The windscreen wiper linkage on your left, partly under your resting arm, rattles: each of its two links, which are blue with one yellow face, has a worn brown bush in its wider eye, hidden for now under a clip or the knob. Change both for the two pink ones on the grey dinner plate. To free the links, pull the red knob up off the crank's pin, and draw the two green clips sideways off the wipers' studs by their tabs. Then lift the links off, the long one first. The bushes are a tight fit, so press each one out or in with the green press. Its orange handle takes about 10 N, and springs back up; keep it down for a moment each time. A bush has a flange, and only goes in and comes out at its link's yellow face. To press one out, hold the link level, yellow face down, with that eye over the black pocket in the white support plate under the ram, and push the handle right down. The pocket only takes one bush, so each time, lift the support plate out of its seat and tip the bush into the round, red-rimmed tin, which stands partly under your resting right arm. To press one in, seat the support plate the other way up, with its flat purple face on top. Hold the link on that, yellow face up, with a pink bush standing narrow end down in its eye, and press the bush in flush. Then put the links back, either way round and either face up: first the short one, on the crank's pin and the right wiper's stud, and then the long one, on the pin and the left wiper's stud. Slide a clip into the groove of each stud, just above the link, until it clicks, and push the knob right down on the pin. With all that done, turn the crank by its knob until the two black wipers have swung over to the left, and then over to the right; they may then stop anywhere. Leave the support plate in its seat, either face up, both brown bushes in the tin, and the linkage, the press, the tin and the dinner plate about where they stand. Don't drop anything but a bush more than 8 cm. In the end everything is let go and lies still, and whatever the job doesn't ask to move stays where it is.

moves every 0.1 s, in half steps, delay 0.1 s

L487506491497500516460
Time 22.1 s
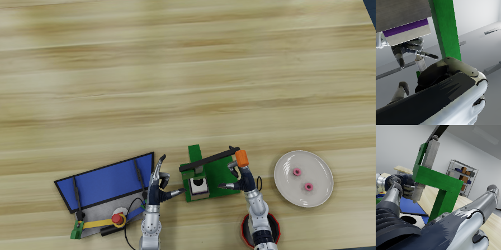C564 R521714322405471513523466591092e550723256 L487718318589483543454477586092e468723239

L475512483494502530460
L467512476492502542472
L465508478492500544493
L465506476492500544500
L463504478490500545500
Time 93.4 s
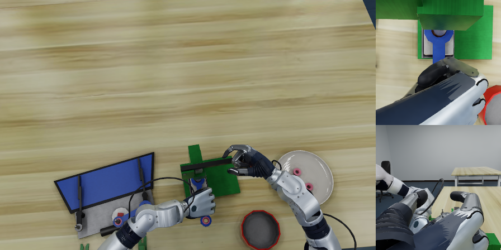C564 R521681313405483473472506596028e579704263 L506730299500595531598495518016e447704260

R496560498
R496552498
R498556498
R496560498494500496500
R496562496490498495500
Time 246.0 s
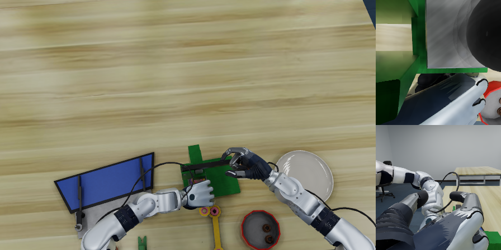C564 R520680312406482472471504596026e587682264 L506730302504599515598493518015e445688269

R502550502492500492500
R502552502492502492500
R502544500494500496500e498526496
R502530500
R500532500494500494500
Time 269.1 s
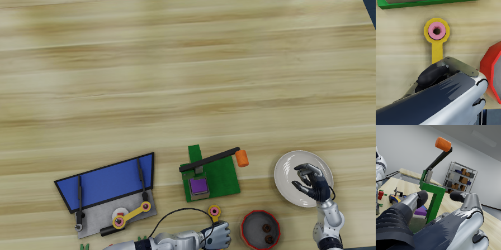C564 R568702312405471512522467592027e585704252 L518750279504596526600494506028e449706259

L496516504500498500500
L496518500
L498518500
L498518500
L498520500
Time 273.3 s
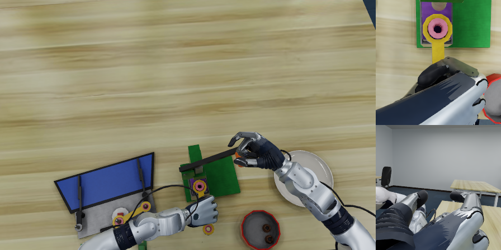C564 R522654311408475471472494596027e587677264 L507729294501596528598494517015e442692262

L497494526
L495494526
L497494524
L495494522
L499494516
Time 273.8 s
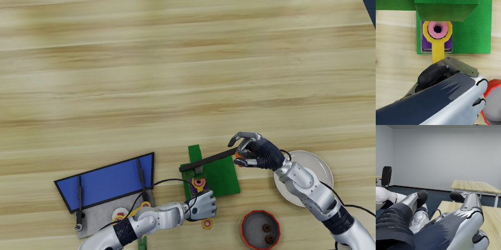C564 R522654311408475471471494596027e587678264 L507729297501596528598494517015e443692264

L499494512
L501492510
L498492508
L500492508
L498492508
L498492508
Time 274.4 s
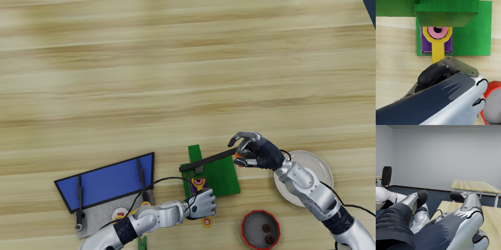C564 R522654311408475471471494596027e587678264 L506729298501596528598494517015e443692264

L498494506
L498496504
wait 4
L498504500
L498508500
R498530502496500496500 L498512500
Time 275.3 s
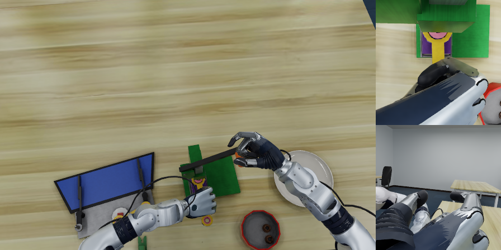C564 R522654311408475471471494596027e587678264 L506728299502596529598493518015e443691264

R496560502491500490500 L498514498
R496558502492500492500 L500512498
R492562500491498490500 L500508498
R490576501489498489500 L502506498
R492566500489498489500 L502504496
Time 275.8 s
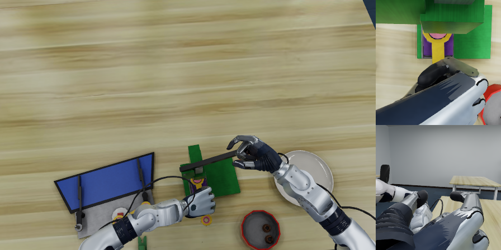C564 R522663313406478473473499596027e588680264 L506729300501596529598493518015e443692264

R492568498489498489500 L502504496
R492574498489498489500 L502504496
R492566498489498491500 L502504498
R494554498494498492500
R498550498496498496500
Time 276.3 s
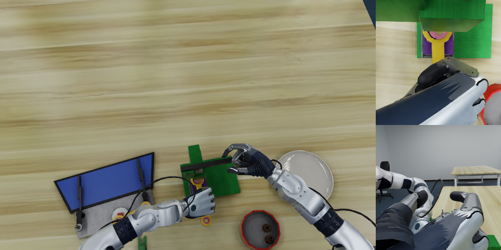C564 R520677313405484474473507596027e587684263 L506730299501596529598493518015e443692264

R500556498
R500558496
R498546496496498496500
R498550498492500494500
R500556500488500493500
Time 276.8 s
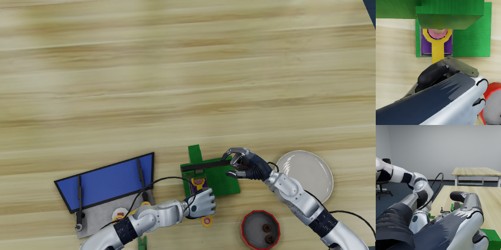C564 R520682313405483472472502596027e587688263 L506730299502596529598493518015e443692264

R500554498490500495500
R500534498494500496500
R498534496494498496500
R500538496492498496500
R500544496490500497500
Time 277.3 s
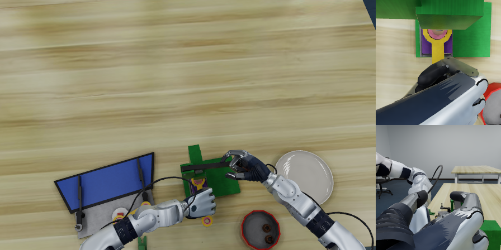C564 R520686313405484472472503596027e586690263 L506730299502596529598493518015e443692264

R500548498488500495500
R500552498486500493500
R500550498485500491500
R498550498483500491500
R498550498481500491500
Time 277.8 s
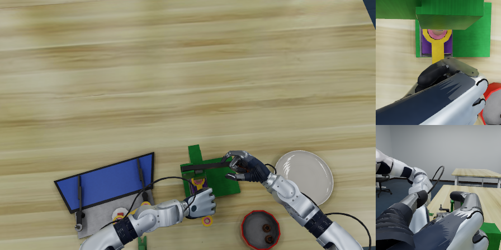C564 R520687313406483471471498596028e586691264 L506730299502596529598493518015e443692264

R500548498481500491500
R500548498481500491500
R498548498481500491500
R500548498481502491500
R498548498481502491500
R498548498481500491500
R498548498481500491500
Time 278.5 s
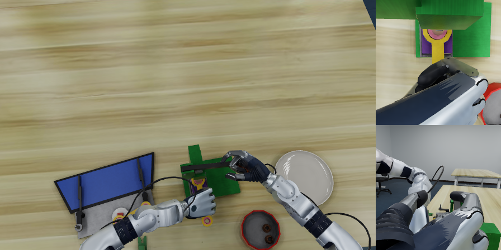C564 R520687313406482471471498596028e586691264 L506730299502596529598493518015e443692264

R500548498481500491500
R498518498481500491500
R498488498481500491500
R498474498481500491500
R502450494490500499500
R500426492498498504500
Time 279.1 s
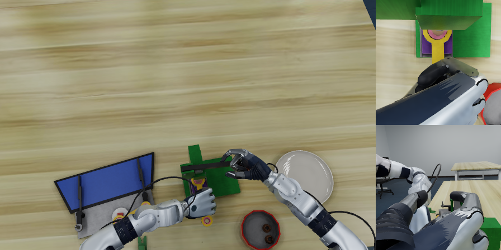C564 R520685313405486474472507596028e587687264 L506730299501596529598493518015e443692264

R500430494
R502430492502498508500 L504500498
R506428492507500514500 L504500496
R506448494505500512500 L504500496
R504454496504500508500 L504500496
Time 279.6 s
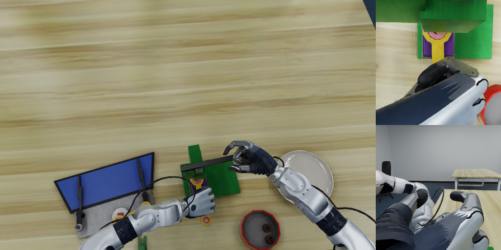C564 R521669313406482472472502596028e588681264 L506730299501596529598494518015e443692264

R504454496504500506500 L502500498
R506446496504500508500
R506450496504500508500
R506452498504500508500 L502492498
R506454498506502508500 L500484498
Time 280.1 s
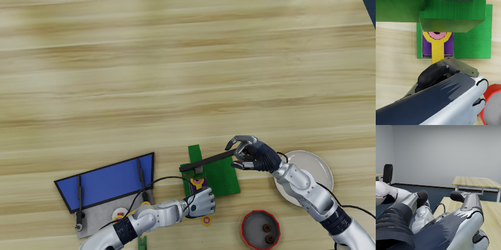C564 R521657311407477470470495595028e587679264 L506730299501596529598493518015e443692263

R514464503511504509500 L505484476
R523472509513506509500 L508488456
R541494520515508511500 L513492437
R555514525513510509500e505526490 L514492431
R564530527512510507500 L488478465504486500490
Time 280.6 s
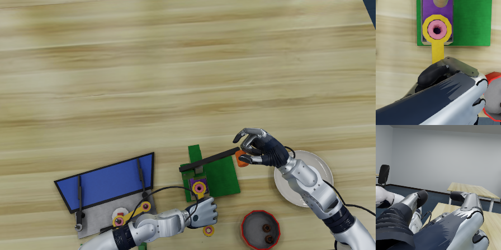C564 R526653313408473472474487596028e587679264 L508728291501596528598493518015e441692261

R561530523512510507500 L464466498504474500490
R561538519512512505500 L444476531502466500490
R561548517510512505500 L446490541500464498490
R555544513508510504500 L450502541498468498490
R553546509508512502500 L458512532498468498490
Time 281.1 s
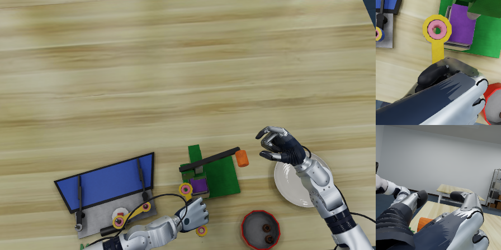C564 R539662319407470478484480597028e589685261 L499724292495595529593493536015e437690255

R552552507508514502500 L463518522498470496490
R554560505508514502500 L467524516498468496490
R538540502508510502500 L475514513500478500490e499516482
R538542496508512500500 L471510514500478500490
R542550492508514500500 L465506514500476500490
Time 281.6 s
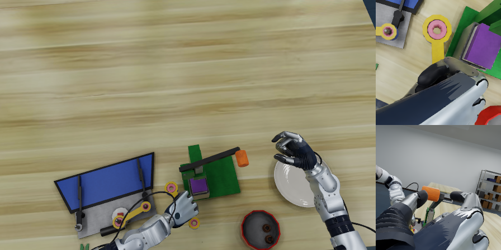C564 R551674321406470487494475597028e588692258 L492728295492597525583492555015e435691250

R550566491506516500500 L455506515500470500490
R536544494506512500500 L467504512502476500490
R533546488506514498500 L465500512500478500490
R535554482506516498500 L459498514500476498490
R543568478506520498500 L449498517498470498490
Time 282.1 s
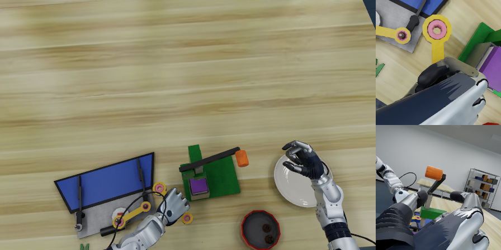C564 R558685319405470496504473596028e587697255 L485729298489597523573492568015e435691247

R531546484506514498500 L463500514500478498490
R529546480506516496500 L459498514500476500490
R531554474506518496500 L449500511500474500490
R536570468504522496500 L439498513498468500490
R527548476504516496500 L455498511500478500490
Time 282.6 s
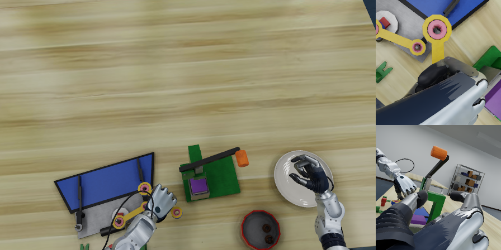C564 R566697315405470508517469593028e585703252 L476730300486597519558492581015e433688244

R515524485502508496500 L447498511502474502490
R504506492 L428500506500466502490
R500506494 L434498506500468502490
R498506494 L432496504502468504490e497486478
R498506494 L426496500502466504490e497486476
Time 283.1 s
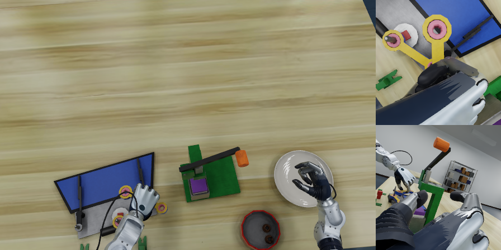C564 R569701313405472513522467592028e584706251 L464730301483597515540493591015e432684240

R498506496 L428496500502468506490
R498504496 L428490498504468508490
R498502498 L423492488504468508490
L423494484502468508490
L427490480504470506490
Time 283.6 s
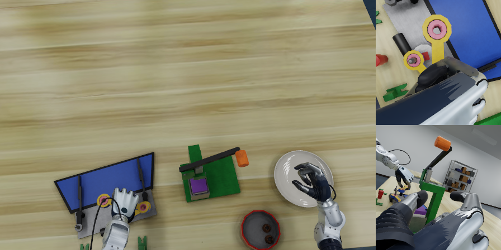C564 R568702312405472512521467592028e584706250 L449730298476597509518495598015e432680236

L431490476502470506490
L430490474502472506490
L451488485504480504490
L461496486504484504490
L469504488504486502490
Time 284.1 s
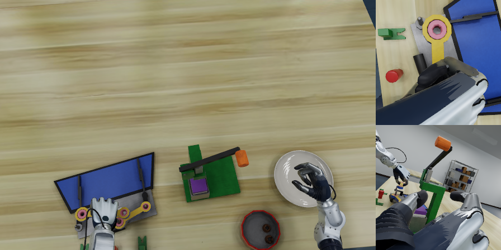C564 R568702312405473512521467592028e584706250 L436730292472596504499495600015e432671234

L473510483502486502490
L475510485500488502490
L477508485500490502490
L481508487500492502490
L481508487500492504490
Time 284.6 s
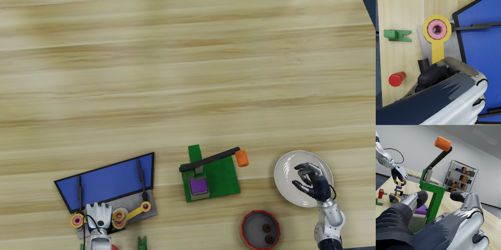C564 R568702312405473512521467592028e584706250 L433732288473596503491494599015e432671233

L481506491500492504490
L479510487498494504490
L483506491
L487506491
L492502496
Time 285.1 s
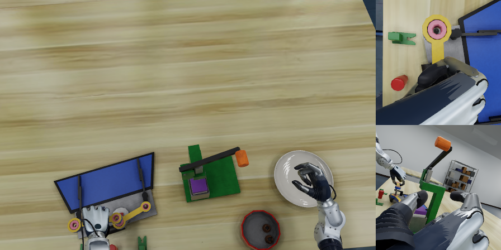C564 R568702312405473512521467592028e584706250 L431733287473596503487494599015e432671232

L492502496
L492502496
L492502496
L494500498
hold
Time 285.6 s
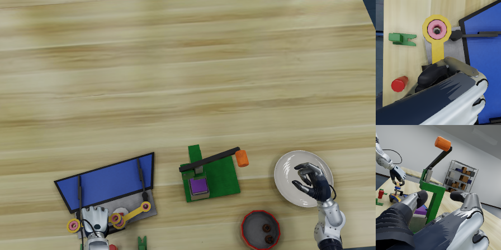C564 R568702312405473512521467592028e584706250 L430733287472596502487494599015e432671232

hold
hold
hold
L500504500500500502490
L502508500500500504490
L502510498
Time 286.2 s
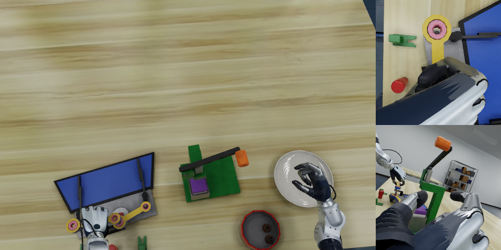C564 R568702312405473512521467592028e584706250 L430733287471596503487493599015e432671232

L500514494
L498512494
L498512498
L500510498
L502512498
